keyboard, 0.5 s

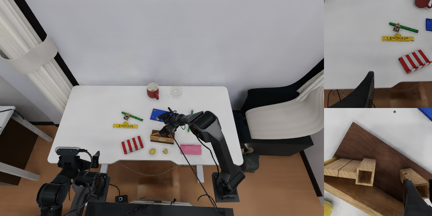R 36 1023 458, -9 98 16, 89 1 45, 21. L -328 735 225, 5 65 76, 100 -4 -3, 100. Camera 1090, -1 85 52, 100 1 0

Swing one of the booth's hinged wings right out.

R> d16 w4 e19 x1
